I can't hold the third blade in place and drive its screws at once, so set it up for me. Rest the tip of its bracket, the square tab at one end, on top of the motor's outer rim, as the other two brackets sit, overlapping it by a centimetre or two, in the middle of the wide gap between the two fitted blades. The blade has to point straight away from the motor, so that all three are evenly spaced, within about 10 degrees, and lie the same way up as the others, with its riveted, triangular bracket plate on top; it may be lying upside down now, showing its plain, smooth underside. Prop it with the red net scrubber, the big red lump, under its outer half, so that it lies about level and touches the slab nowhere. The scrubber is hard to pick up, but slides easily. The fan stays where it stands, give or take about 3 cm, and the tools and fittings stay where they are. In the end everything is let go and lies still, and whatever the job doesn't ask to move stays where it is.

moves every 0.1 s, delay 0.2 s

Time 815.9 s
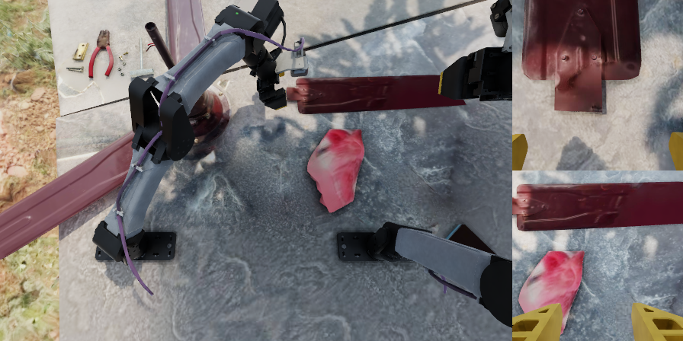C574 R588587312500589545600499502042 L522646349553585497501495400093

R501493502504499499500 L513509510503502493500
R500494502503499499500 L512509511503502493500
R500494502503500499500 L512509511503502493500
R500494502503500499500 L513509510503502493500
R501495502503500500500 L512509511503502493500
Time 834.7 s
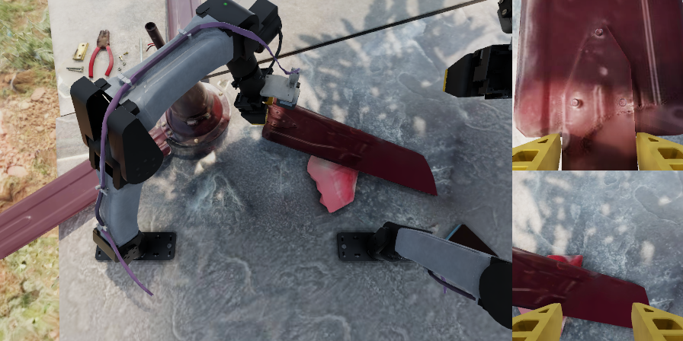C574 R588585312500588548600499503042 L508631321534592482469493405047

L464467493508510505490
L458472496508508508490
L450476499509507511490
L447488502509505513490
L446499504510504514490
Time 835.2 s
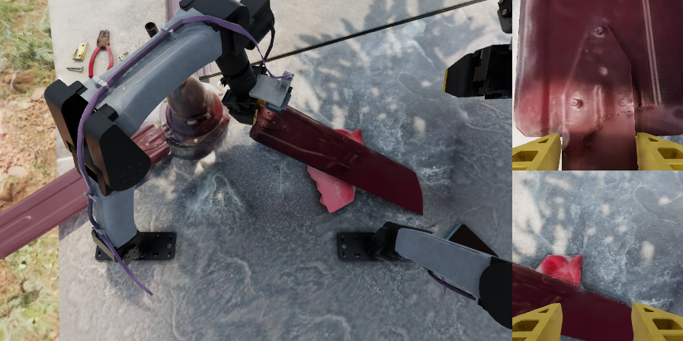C574 R588585312500588548600499503042 L502627320529595485460498408047

L456510503510504513490
L467515506511504511490
L476514508512505510490
L478504508511505509490
L479501505510504509490
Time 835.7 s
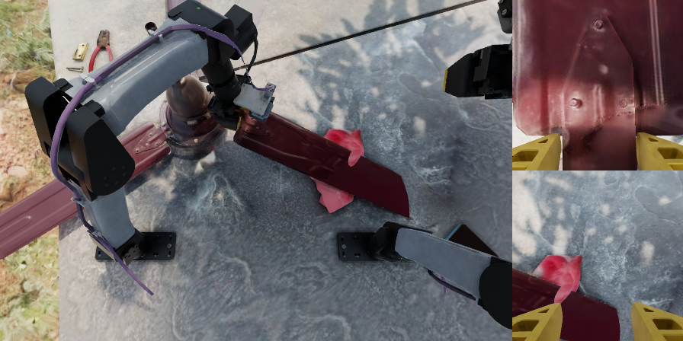C574 R588585312500588548600499503042 L492634320522597486460496409047

L478500503509502510490
L478502501508501510490
L477500502508501510490
L478498501507501510490
L479496501507501510490
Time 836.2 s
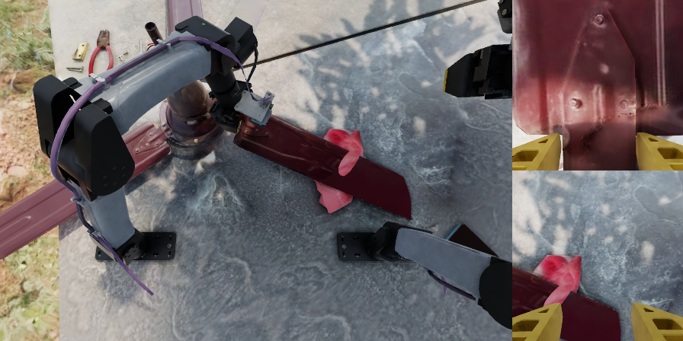C574 R588585312500588548600499503042 L492641321521597489458499409047

L480496500507501510490
L480497500506501509490
L480496500506501509490
L481494499505501509490
L481491499505501509490
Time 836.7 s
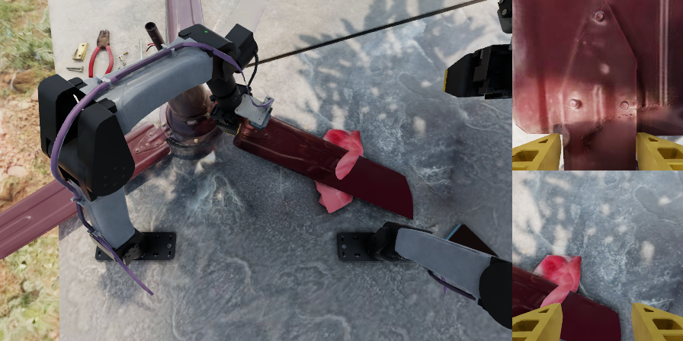C574 R588585312500588548600499503042 L491644322519598491457500410046

L481491499505501509490
L481491499505501508490
L481491498505501508490
L481490498505501508490
L481489498504501508490
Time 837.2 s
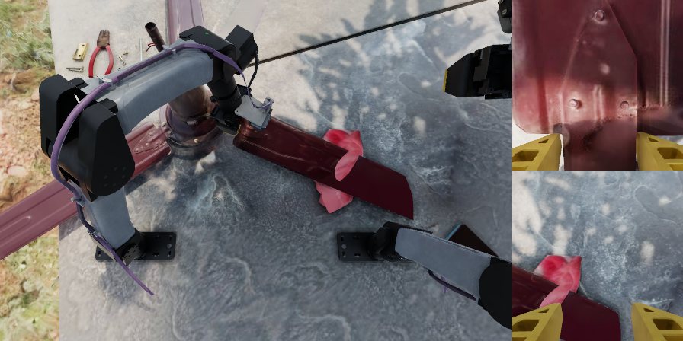C574 R588585312500588548600499503042 L491644322519598492457501410046

L481488498504501508490
L481488498504501508490
L481488498504501508490
L481488498504500508490
L482489498504500508490
L483491497503500507490
L485495497502500507490
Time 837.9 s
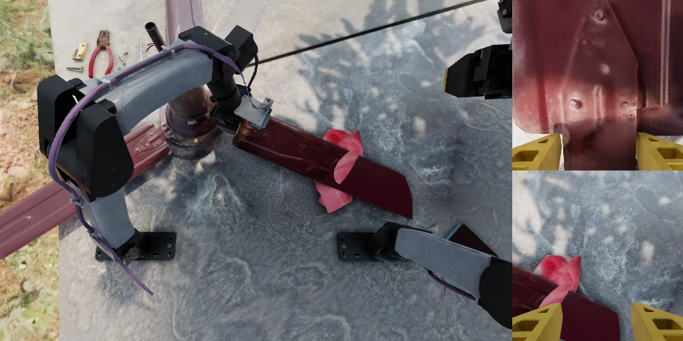C574 R588585312500588548600499503042 L491644322518598493457502410046

L486496497501500506490
L486496497501500506490
L486496497501500506490
L486496497501500506490
L486496497501500506490
L487496497501500506490
L487496497501500506490
L489498496500500505490
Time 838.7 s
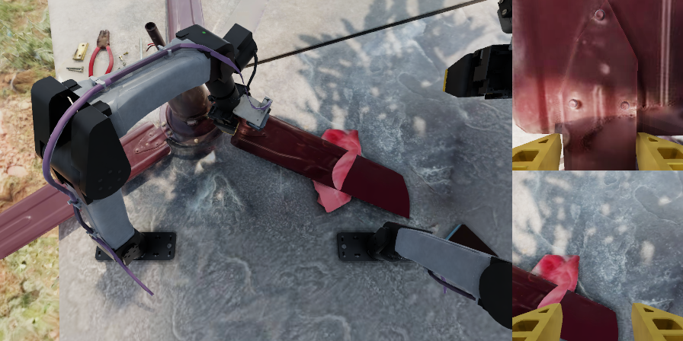C574 R588585312500588548600499503042 L489643323516599496457503410046

L491500497499500504490
L492501497499501504490
L492500496499501504490
L493500496499501504490
L490501496499500503490
L487502495499500503490
L487502495499500503490
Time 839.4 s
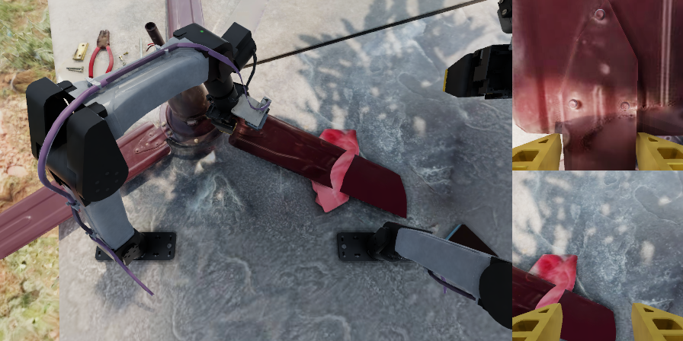C574 R588585312500588548600499503042 L488642323514599497457503410046

L487502496
L487502498500500502490
L487502499
L489504500
L490506501
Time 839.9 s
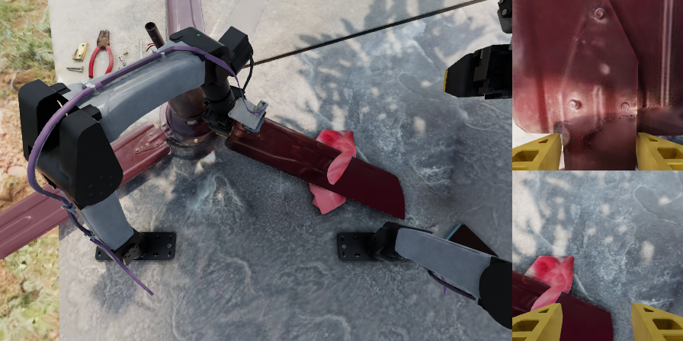C574 R588585312500588548600499503042 L485643320513599496458502409046

L491506502
L493507503
L495508504
L495507504
L495509504
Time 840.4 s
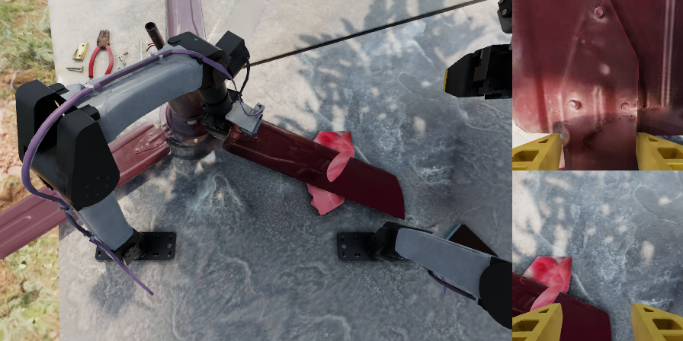C574 R588585312500588548600499503042 L484644320512599495459500409046

L496510504
L496510504
L496511504
L496514504
L496515504
